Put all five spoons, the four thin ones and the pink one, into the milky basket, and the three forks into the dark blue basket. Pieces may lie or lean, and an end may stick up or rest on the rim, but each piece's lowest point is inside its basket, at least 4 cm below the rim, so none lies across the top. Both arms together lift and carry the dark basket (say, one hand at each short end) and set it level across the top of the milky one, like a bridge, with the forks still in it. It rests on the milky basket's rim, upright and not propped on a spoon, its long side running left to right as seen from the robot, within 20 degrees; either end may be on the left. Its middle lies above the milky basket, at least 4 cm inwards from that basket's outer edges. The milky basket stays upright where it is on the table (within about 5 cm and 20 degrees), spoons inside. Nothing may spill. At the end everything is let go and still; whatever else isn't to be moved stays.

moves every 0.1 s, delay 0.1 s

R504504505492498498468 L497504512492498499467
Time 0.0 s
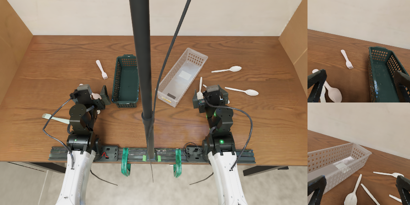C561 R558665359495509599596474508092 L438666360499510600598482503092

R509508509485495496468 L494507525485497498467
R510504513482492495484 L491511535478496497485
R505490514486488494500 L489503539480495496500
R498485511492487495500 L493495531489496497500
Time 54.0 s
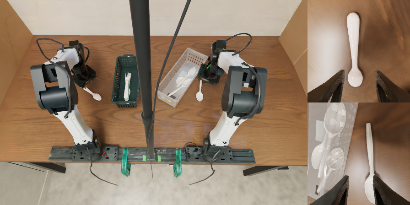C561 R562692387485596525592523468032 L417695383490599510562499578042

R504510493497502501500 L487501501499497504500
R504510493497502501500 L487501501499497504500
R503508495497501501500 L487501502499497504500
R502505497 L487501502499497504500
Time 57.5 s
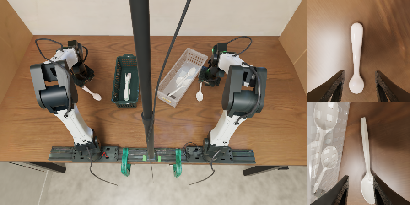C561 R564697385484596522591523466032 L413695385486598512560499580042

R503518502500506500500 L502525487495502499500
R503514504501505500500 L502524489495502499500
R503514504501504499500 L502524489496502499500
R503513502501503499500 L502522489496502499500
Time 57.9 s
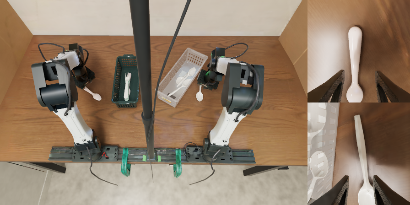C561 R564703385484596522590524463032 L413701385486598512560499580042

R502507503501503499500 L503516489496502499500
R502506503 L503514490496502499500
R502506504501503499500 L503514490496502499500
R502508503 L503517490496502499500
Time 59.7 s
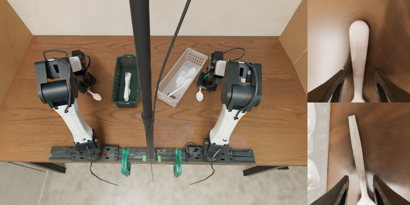C561 R564708386484596524589525462033 L413709383486599510560500580042

R501507498 L502501498
R501507498 L502501498
R501507498 L502501498
R501507498 L502501498
R501507498 L502501498
R501507498 L502501498
R501507498
R501507498
R501507498
R501507498
R501507498
R501507498499501499467 L501501500500500500460
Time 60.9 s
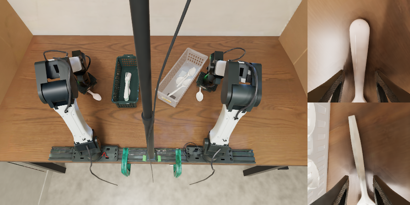C561 R564708386484596524589525462033 L413709383486599509561501579042

R501507498499501499467 L501501500500500500460
R501505498498501499488 L501501500500500500480
R501505496498501499491 L501501500500500500486
R501505496498501499491 L501501500500500500486
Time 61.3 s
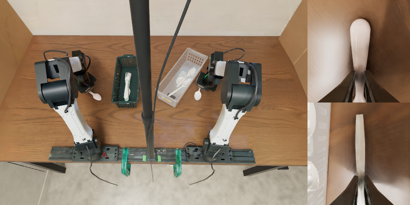C561 R564708387484595525589525463009 L413709383486599509561501579015

R501505496498501499491 L501501499500500500486
R501505496 L501486499
R501505496 L502471499
R501505496 L502458502
R501505496 L501445514507503501490
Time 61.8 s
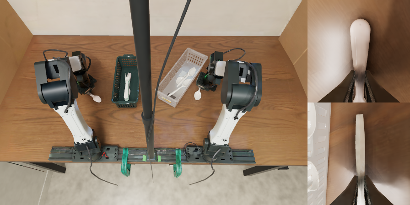C561 R564708387484595526589525463009 L414708378488599502561506579015

R501504496 L502437521511506502490
R501504496 L505437519511510502490
R501504496 L505453516510509502490
R501504496 L510455515509511501490
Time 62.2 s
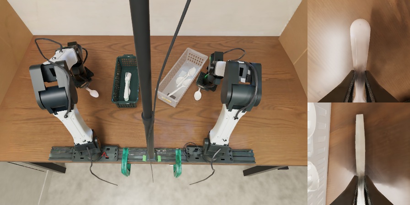C561 R564708387484595526589525463009 L415692380488599506565504575015

R501504496 L515453513508513501490
R501504496 L519445514509515501490
R501504497 L514453515510511501490
R501504497 L520458515510512501490
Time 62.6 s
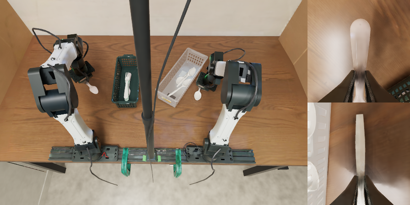C561 R564708387484595526589525463009 L419683381489599508573503568015

R501504497 L528463512509513501490
R501504497 L537460512509515501490
R501504497 L526464511509511500490
R501504497 L528470511509510500490
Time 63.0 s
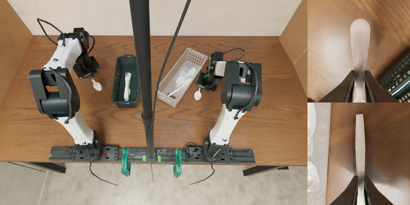C561 R564708387484595526589525463009 L427676382490599511582502558015

R501504497 L533478509508511500490
R501504497 L544479509509514500490
R501504497 L531479508508509500490
R501504497 L531480508508509500490
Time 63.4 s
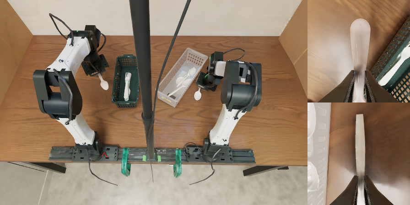C561 R564708387484595526589525463009 L438674383492599514589501546015

R501504497 L534482509509509500490
R501504497 L543482510509512500490
R501504497 L531481511509508499490
R501504497 L530482512509507499490
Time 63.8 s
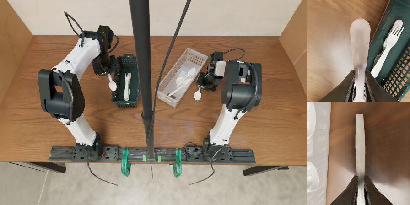C561 R564708387484595526589525463009 L451674383494598517594500533015

R501504497 L534483513509508499490
R501504497 L544484513509511500490
R501504497 L532487512507508500490
R501504497 L531489512507507500490
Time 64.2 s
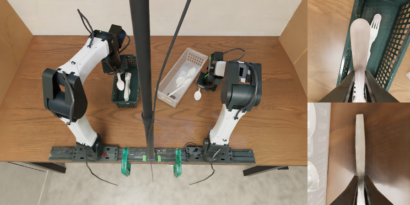C561 R564708387484595526589525463009 L463672383497598521598498521015

R501504497 L534489513507508500490
R501504497 L544488513507511499490
R501504497 L533489512507508499490
R501504497 L532489512507508499490
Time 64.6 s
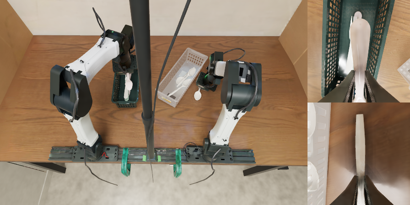C561 R564708387484595526589525463009 L473672384499597522599498512015

R501504497 L536488512507509499490
R501504497 L546488513507512499490
R501504497 L534489511506509499490
R501504497 L533489511506510500490
